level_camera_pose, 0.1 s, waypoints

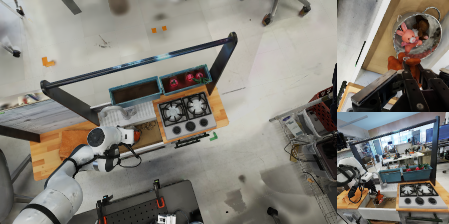R -211 1063 132, 17 98 14, -69 2 72, 15. Camera 1232, 0 97 24, 100 0 0
R447766283517598514431502572015

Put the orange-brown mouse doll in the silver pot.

R441767285515598514431500572000
